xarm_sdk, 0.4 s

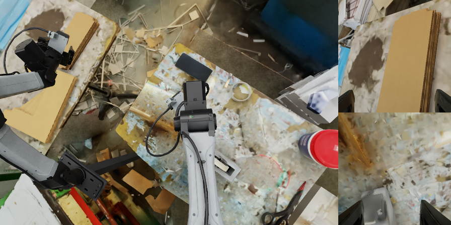R 392 10 180, 4 12 -99, 95 -31 -1, 55. L 394 654 161, 61 59 -53, 18 -75 -63, 78. Camera 361 -26 807, 2 19 -98, 51 -85 -15
right.set_servo_cartesian([392.4, 10.5, 179.6, -179.7, -7.4, 71.7])
right.set_gripper_position(474)
left.set_servo_cartesian([394.3, 654.3, 160.6, -129.8, -34.5, -20.5])
left.set_gripper_position(678)

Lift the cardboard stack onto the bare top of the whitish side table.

right.set_servo_cartesian([392.4, 10.6, 179.7, -179.7, -7.5, 71.7])
right.set_gripper_position(480)
left.set_servo_cartesian([386.8, 586.8, 233.3, -139.0, -28.9, -18.7])
left.set_gripper_position(675)
